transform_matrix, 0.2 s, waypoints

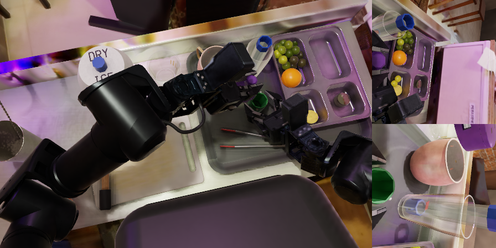R 344 -218 47, 81 28 -51, 33 -94 0, 58. L 345 -163 223, 18 -83 -52, -98 -21 -1, 22. Camera 152 15 821, 22 -4 -98, -20 -98 0
right matrix: 0.480 0.327 0.814 0.344 0.163 -0.945 0.284 -0.218 0.862 -0.003 -0.507 0.047; gripper: 0.058
left matrix: 0.098 -0.978 0.184 0.345 -0.514 -0.208 -0.832 -0.163 0.852 -0.013 -0.523 0.223; gripper: 0.022

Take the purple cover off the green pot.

right matrix: 0.479 0.344 0.808 0.343 0.173 -0.939 0.297 -0.217 0.861 -0.003 -0.509 0.105; gripper: 0.102
left matrix: 0.094 -0.979 0.179 0.345 -0.519 -0.201 -0.831 -0.163 0.850 -0.015 -0.527 0.224; gripper: 0.006
